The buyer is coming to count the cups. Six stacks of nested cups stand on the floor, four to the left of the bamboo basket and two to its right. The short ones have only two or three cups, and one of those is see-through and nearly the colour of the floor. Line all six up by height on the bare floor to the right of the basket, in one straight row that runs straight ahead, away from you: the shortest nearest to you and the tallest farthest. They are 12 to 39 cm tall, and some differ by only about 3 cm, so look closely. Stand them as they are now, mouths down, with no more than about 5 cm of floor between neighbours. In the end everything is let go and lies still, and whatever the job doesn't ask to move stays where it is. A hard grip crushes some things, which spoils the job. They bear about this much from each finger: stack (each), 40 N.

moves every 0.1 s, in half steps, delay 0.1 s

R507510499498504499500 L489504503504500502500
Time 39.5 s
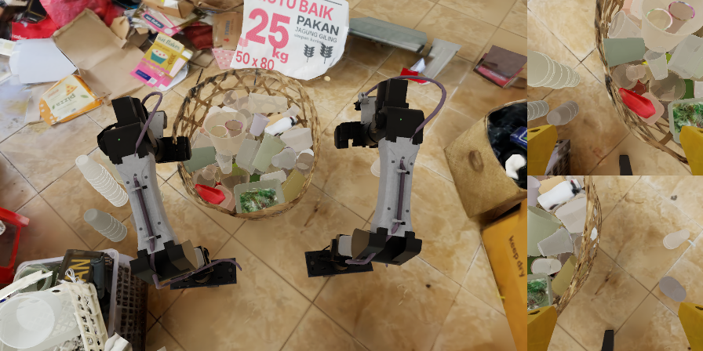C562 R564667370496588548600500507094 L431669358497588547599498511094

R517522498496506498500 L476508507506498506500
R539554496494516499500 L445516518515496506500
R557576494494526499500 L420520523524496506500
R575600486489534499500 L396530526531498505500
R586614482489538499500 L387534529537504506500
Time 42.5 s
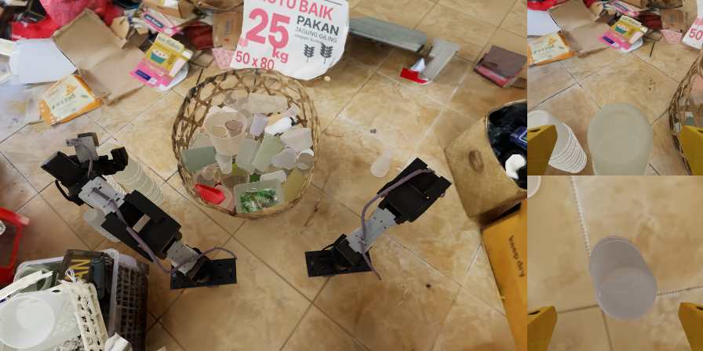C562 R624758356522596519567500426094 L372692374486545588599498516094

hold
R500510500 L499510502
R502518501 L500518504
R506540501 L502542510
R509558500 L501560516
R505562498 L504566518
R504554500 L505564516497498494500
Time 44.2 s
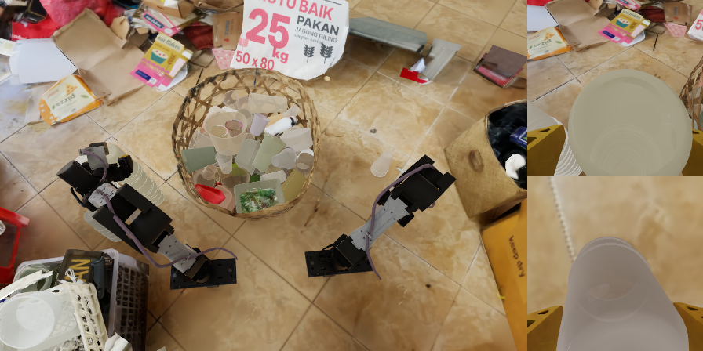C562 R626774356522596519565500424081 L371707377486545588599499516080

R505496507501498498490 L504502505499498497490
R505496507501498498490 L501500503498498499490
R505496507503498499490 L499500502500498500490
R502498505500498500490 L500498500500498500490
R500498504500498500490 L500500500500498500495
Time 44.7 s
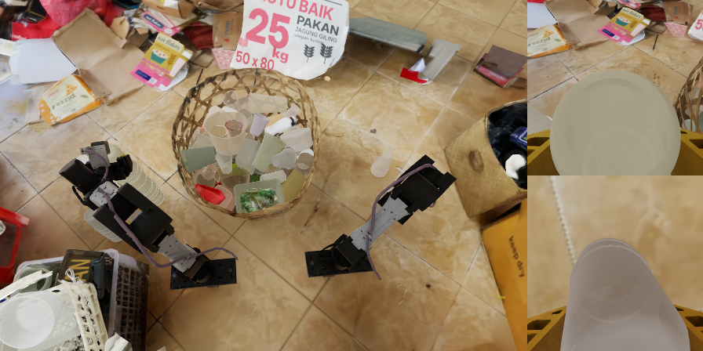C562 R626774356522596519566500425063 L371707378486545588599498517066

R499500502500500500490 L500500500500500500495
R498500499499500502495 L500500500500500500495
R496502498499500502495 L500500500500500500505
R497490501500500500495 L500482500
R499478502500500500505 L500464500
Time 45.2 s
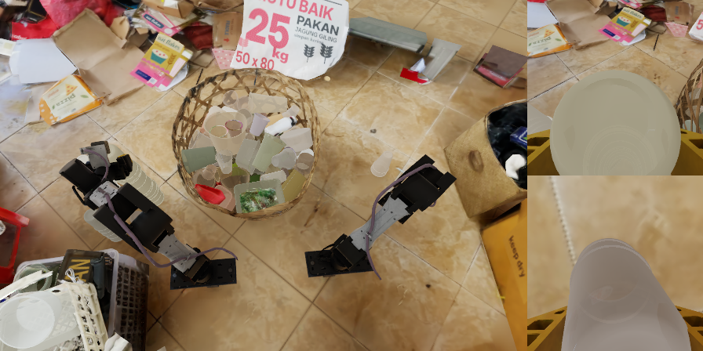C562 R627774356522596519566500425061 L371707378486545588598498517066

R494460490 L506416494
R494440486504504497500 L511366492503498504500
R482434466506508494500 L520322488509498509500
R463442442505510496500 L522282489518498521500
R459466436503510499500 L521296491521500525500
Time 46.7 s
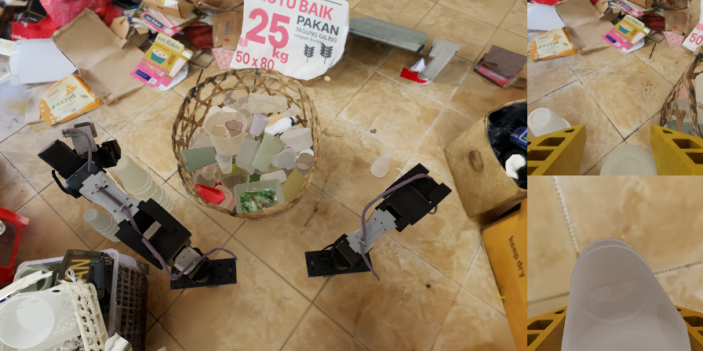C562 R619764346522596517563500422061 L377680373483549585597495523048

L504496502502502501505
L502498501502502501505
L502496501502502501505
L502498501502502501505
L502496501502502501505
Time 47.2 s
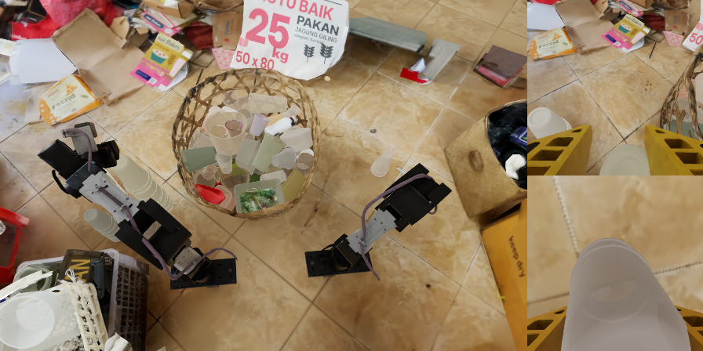C562 R619764346522596517563500422061 L377680373483549585597495523038

L502498501502502501505
L502498501500502500505
L502498501500502500505
L502498501500502500505
L502498501500502500505
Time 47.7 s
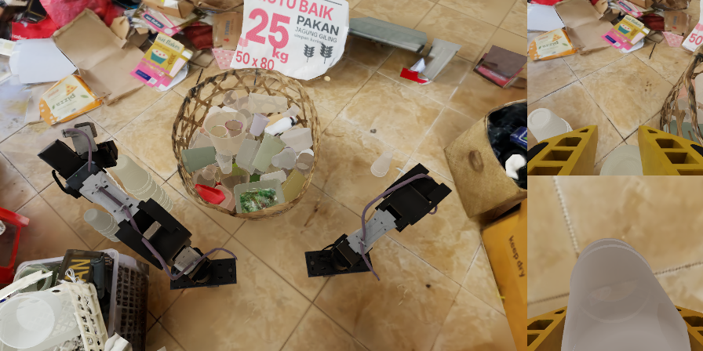C562 R619764346522596517563500422061 L377680373483549586597495522029

L500498500500500500505
L500498500500500500505
L500498500500500500505
L500498500500500500505
L500498500500500500505
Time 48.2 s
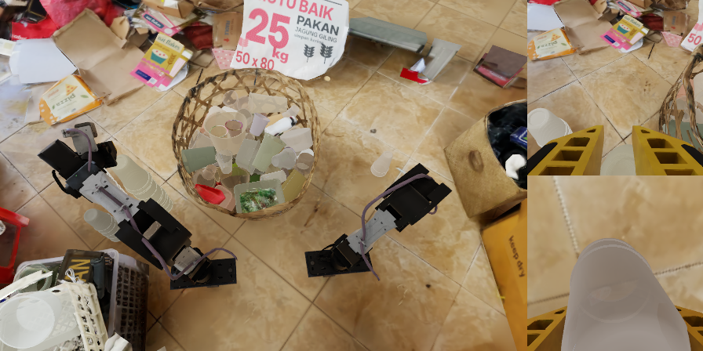C562 R619764346522596517563500422061 L377680373484549586597495522019

L500496500502500501505
L500496500502500501505
L498496499502500501505
L498496499501500503505
L498498499501500503505
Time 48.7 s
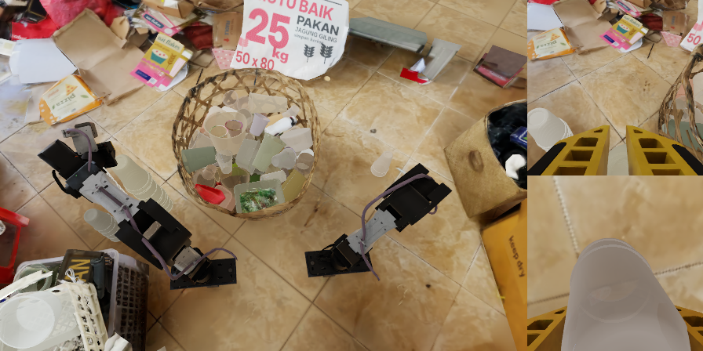C562 R619764346522596517563500422061 L378680373484549586597494522010

L498498499499500502505
L498498499499500502505
L498498499499500502505
L498498499500500500505
L498498499500500500505
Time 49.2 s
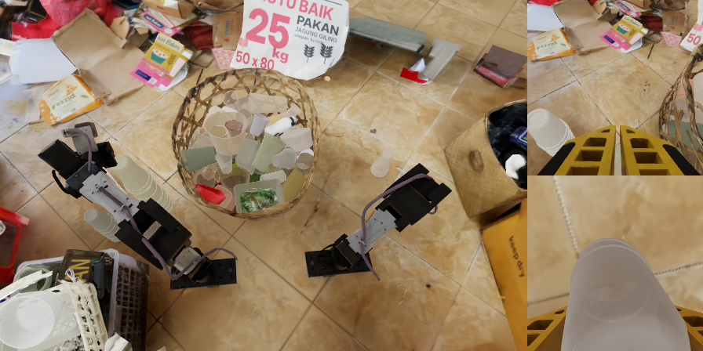C562 R619764346522596517563500422061 L378680373484549586598495521001

L500498500500500500505
hold
R491498486500502500500 L504508493500502504540
R484496475500504500500 L510518485501504507540
R463494442503510499500 L526542468503508506540
R449490421505514496500 L540562451504512505540
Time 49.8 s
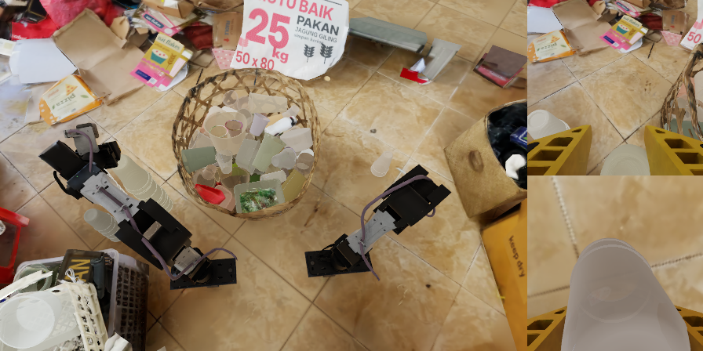C562 R616765342521596516562500421061 L378682372484548586598497520045

R442508413504516497500 L537552452505512503540
R445526421501514498500 L531538462505512503524
R462532448500508500500 L522516480505508503509
R473530470 L515504488505506503500
R487522491 L511498492
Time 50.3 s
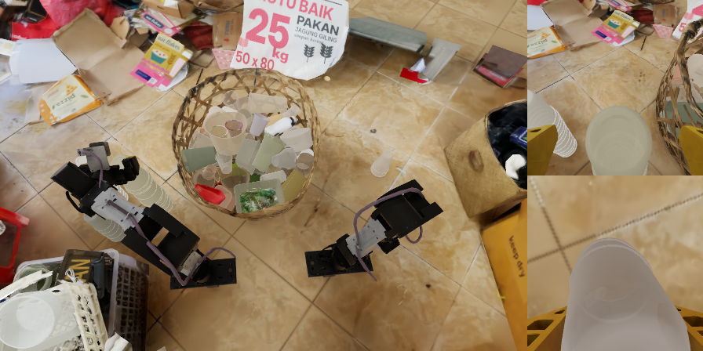C562 R607767327528595516553499415061 L383691366489547588599497514093

R486516493499500506500 L509500491
R490508497 L507502490
R494506499 L506502492
R493506501 L504500493
R493506501 L502500496
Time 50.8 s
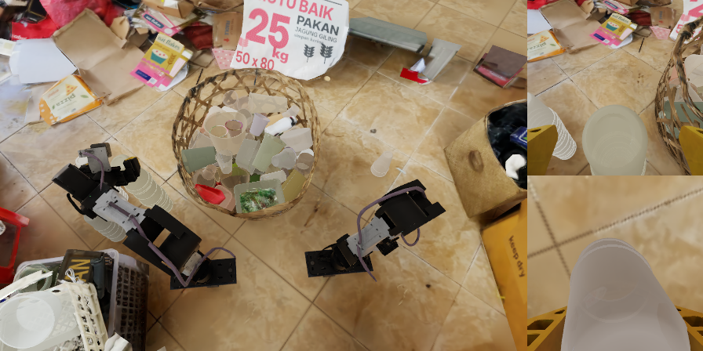C562 R606769326527595515553499415061 L384691365489545589599498513093

R496518500
R497530501
R494532499
R491528495
R495512497499500502534
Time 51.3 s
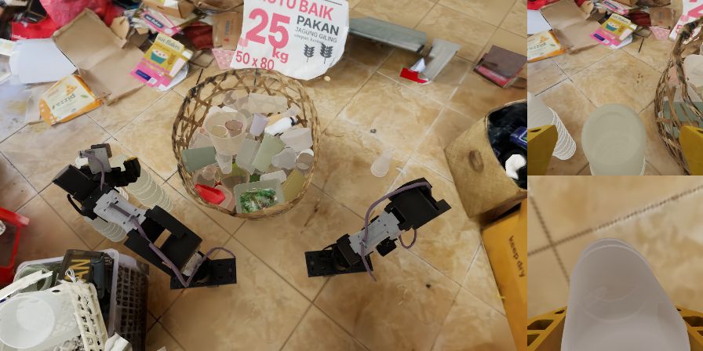C562 R606773326527595516553499415061 L384691365489545589599498513093

R495502497499500502534
R495500497498500504519
R496500498
R498488499
R500478500
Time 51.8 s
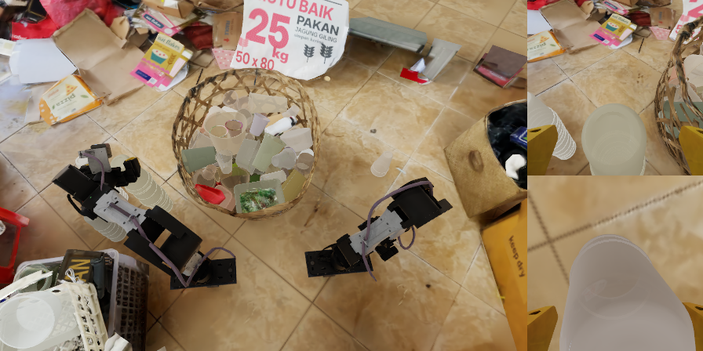C562 R605774326525596515553500415093 L384691365489545589599498513093

R505448503
R505426503503500495500
R511416506505500491500
R514418507506500489500
R521434525505496491500
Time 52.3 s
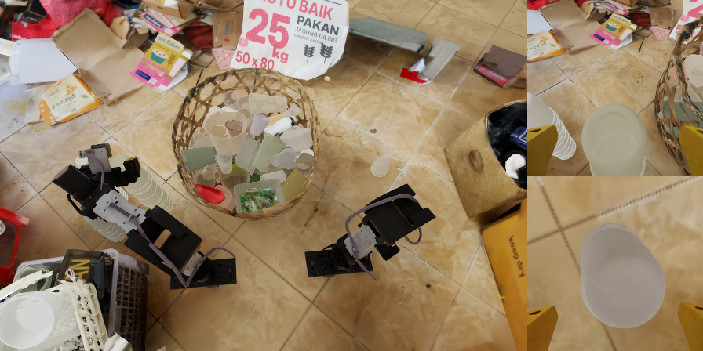C562 R602764324522597514553500415093 L384691365489545589599498513093

R533442545505492491500
R547452591505484491500
R552460625506478492500
R556468652506476492500
R553476657503478495500
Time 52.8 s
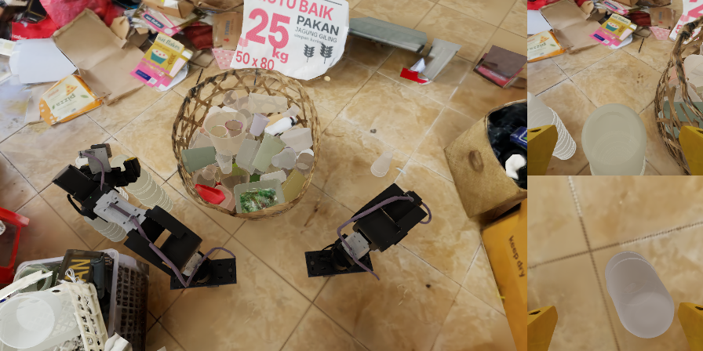C562 R607755339523595520564501423093 L384691365489545589599498513093

R550482662503480495500
R551482665504482493500
R546484665505482491500
R546484665506482489500
R545486667507482490500
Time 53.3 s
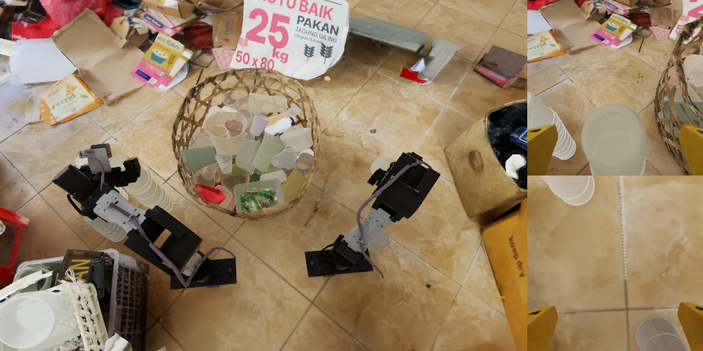C562 R617753373520594527577502437093 L384691365489545589599498513093

R544488666507482490500
R538492654507484490500
R533494642507484490500
R523496605506488494500
R516496576503490495500
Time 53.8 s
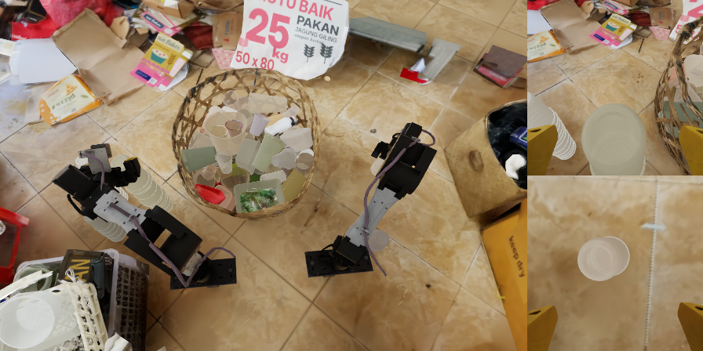C562 R625753404521591535584501446093 L384691365489545589599498513093

R505496541502494496500
R500496525
R496496516
R496496516
R496496516
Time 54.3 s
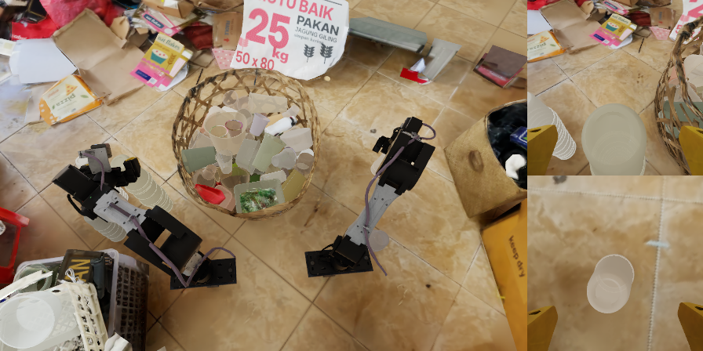C562 R627753409522591536585501447093 L384691365489545589599498513093

R498496512
R499498506
hold
hold
hold
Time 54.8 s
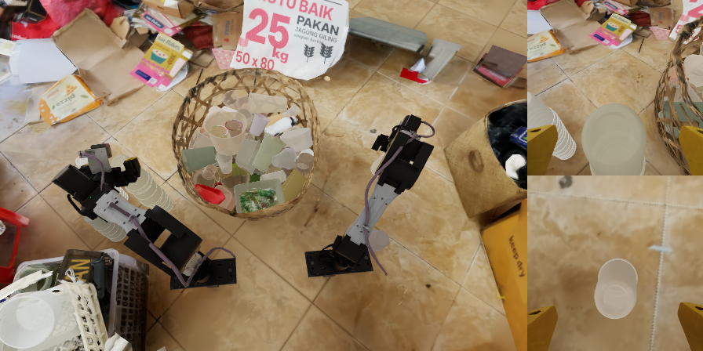C562 R627752411522590537586501449093 L384691365489545589599498513093

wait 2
R502508501 L499510502
R501518503 L500518504
R503540504498500499495 L499546511
R503556506501500498495 L498570517
R505556507501500498490 L498584517495498493500
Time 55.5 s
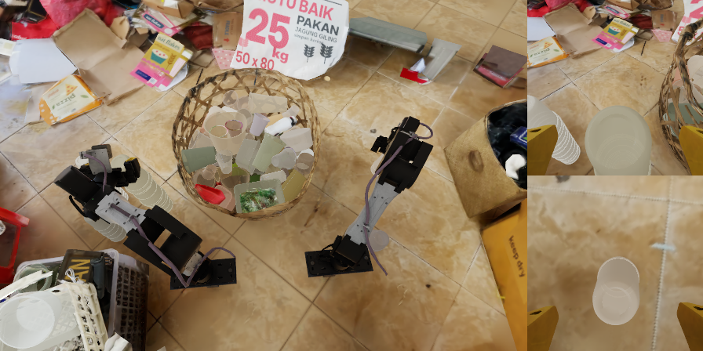C562 R627756412521591536586501449091 L383692365487542590599502513093

R503552504500500500490 L498590517491498486500
R502540501500500500490 L503574515491498486500
R504528505501502498493 L501560514492498489500
R505516507 L503546511494498490500
R505510507 L504542509494498490500
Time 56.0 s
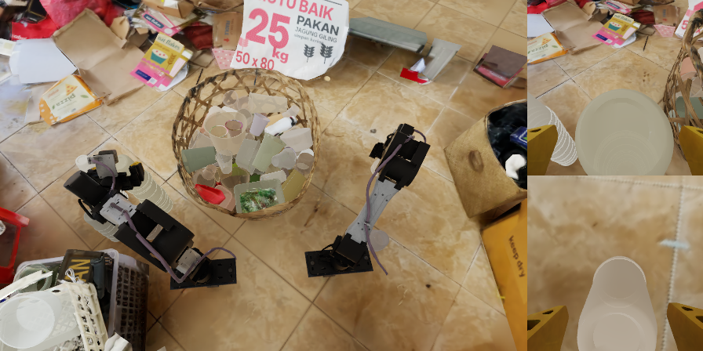C562 R627766412520591535586500449076 L382702367487542590599502513093

R505504507504502497495 L505536507494498490495
R506500506504502497495 L505532507494498490495
R505498503504502497490 L503530506494498490490
R505498503502502496490 L503530506496498491490
R504500502501502498490 L503530506496498491490
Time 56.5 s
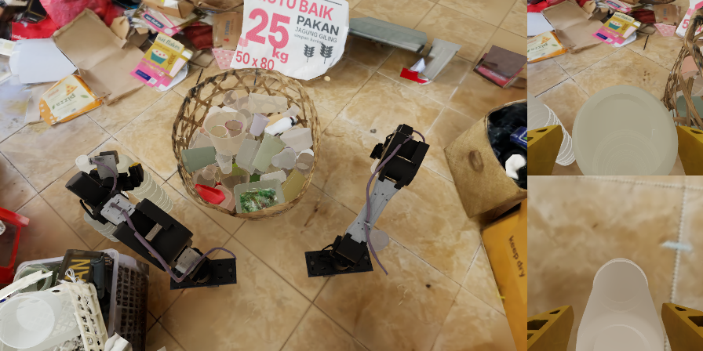C562 R627767412521591536586500449065 L382703367487542590599502513083

R504500502501502498490 L505530507494498490490
R504500502501502498490 L504524505496500491490
R502500501501502498490 L501512503496500495490
R501500498500500500490 L500506500497500496490
R501500498500500500490 L499502502500500500490
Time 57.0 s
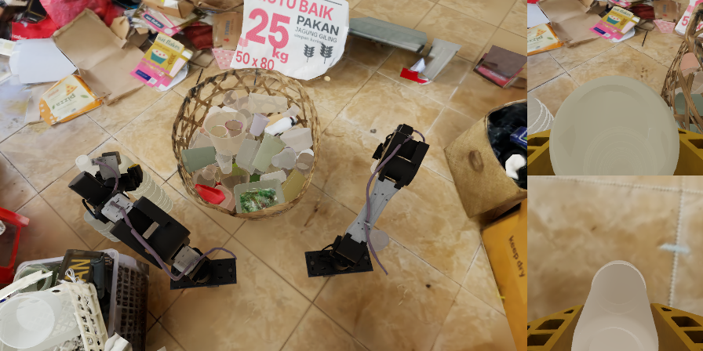C562 R627767413522591536586499449047 L383706368489545589599498514065

R498502499499500502490 L499500502500500500495
R499502497499500502490 L499502502500500500495
R498502499500500500495 L499500502500500500495
R500500500502500501495 L500502500500500500505
R499486497500500500495 L499484502
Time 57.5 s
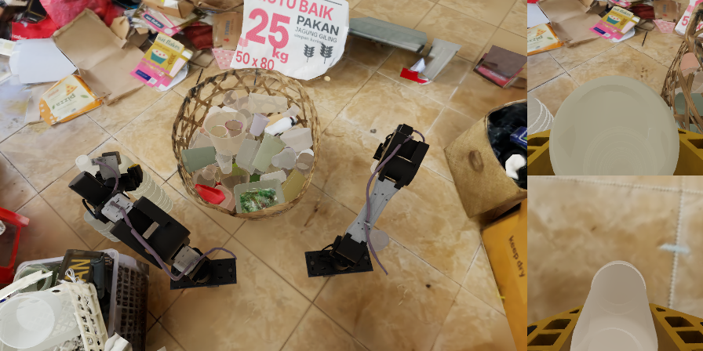C562 R627767413522591536586499449042 L383707368489545589599498514065

R499474497499500502505 L499468502
R492456477 L505418507500496500500
R485438460 L511372513503494504500
R470432421 L519328508509494509500
R464430397506500497500 L516288504517492520500
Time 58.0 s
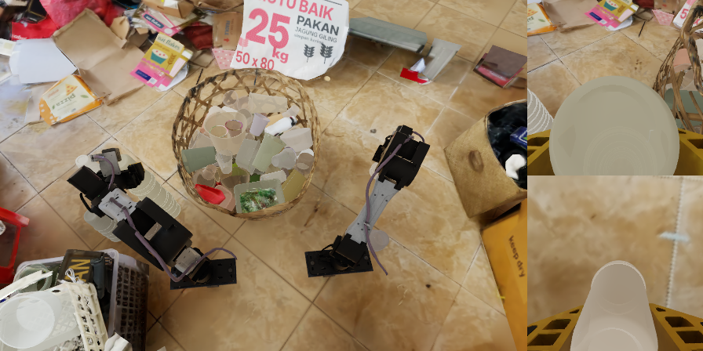C562 R624766408520592533586499449042 L386703368492553584598490516065

R472442413508498498500 L511306497517494523500
R485458431506498497500 L512346495517496520500
R496470464505498498500 L505400496514498516500
R496474482 L504432497511498513500
R502472496505498498500 L505438498511500513500
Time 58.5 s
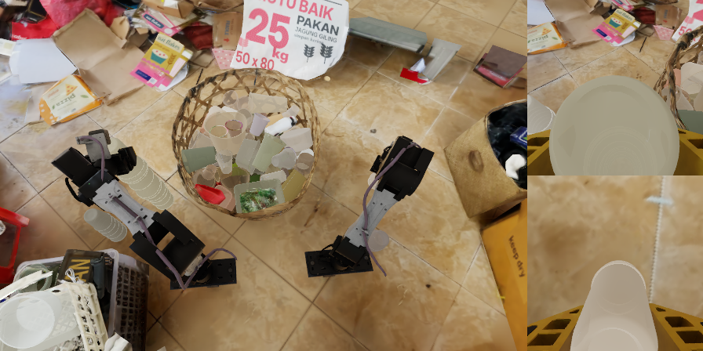C562 R619760393522592534585499448042 L387683368486551585598494519065

R502472496505498498500 L505438498511502513500
R502472496505498498500 L507436499513502514500
R502472496505498498500 L504434500513502514500
R503476499505498498500 L504440500513502514500
R501488498 L504456500509502509500
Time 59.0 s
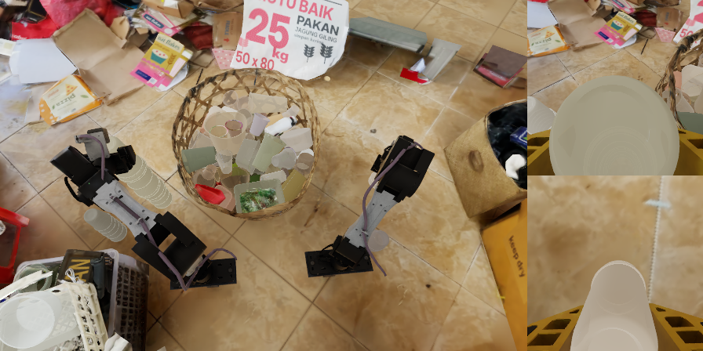C562 R619758393522591535586499448042 L387679368484549586598496520065

L504482500505502503500
R499502497
L502504501
L502504501
L500506500
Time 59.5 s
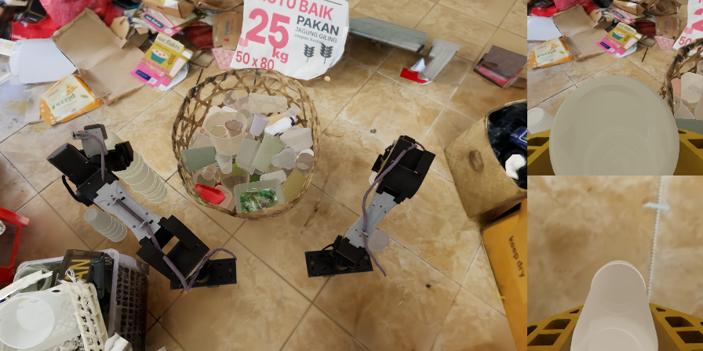C562 R619757393522591536586500449042 L388674368483545588598498519065

L500506500
L498506499
L498508499
L498508499
L500508500
L500508500
R496500486 L504494497
R490498472 L506478492
R476498435 L518436483498496499500
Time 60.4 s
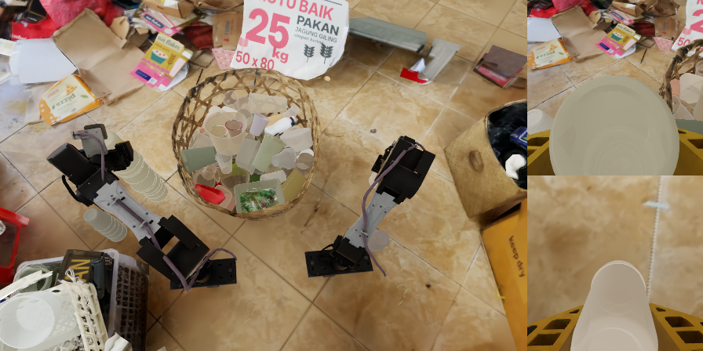C562 R619757392522591536586500449042 L388675368484546588598497519065

R465496409 L527386476502492505500
R450502376 L534336466507488513500
R444510362500500500500 L540314455509486514500
R445524369 L546314452507484513500
R450534385 L549324451504482509500
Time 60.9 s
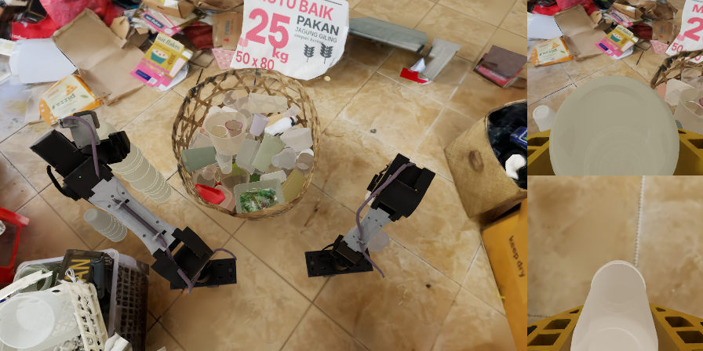C562 R610757368524590537585499447042 L396652361482547586597495523065

R463540424 L552344453502482508500
R474540455 L549360458501482507500
R486526484 L551398473498488504500
R486524488495498504500 L552424482498492504500
R486522488494498506500 L582456494497506501500
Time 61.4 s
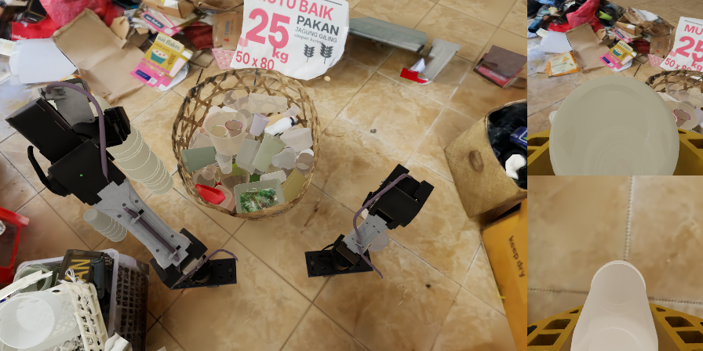C562 R606761357525589538585499447042 L412620352477544586596498527065

R490520490494500506500 L612476503497516501500
R490518490494500506500 L635492506497530501500
R490518490494500506500 L640500501497538501500
R492528494 L643502487498544504500
R496538495 L645506479496550503500
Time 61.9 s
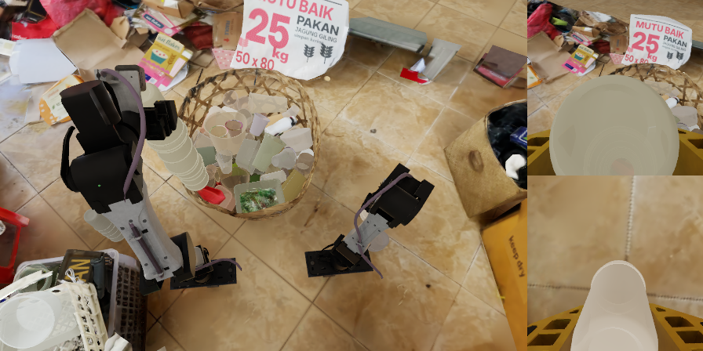C562 R605763356524590537585499447042 L444615354504544590600498496065

R496536495 L642512471495556502500
R494528494 L639516467494558503500
R496512498500500500534 L637514450495562504500
R496506495499500502534 L634512435497566505500
R495504493496500503519 L622508415499568506500
